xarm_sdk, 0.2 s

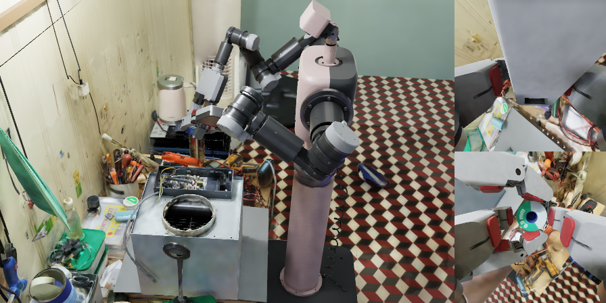R 493 -74 295, 31 44 -84, 55 -81 -21, 82. L 502 -98 306, 64 -51 -58, -77 -43 -47, 46. Camera 123 1552 1344, 12 -82 -56, -99 -14 0
right.set_servo_cartesian([492.8, -74.5, 295.1, -166.0, -29.6, 27.3])
right.set_gripper_position(656)
left.set_servo_cartesian([501.6, -98.0, 305.7, -140.8, -41.7, -89.6])
left.set_gripper_position(369)

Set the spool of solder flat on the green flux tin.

right.set_servo_cartesian([492.5, -75.3, 297.0, -166.0, -29.6, 27.3])
right.set_gripper_position(653)
left.set_servo_cartesian([501.6, -98.0, 305.7, -140.9, -41.7, -89.5])
left.set_gripper_position(364)
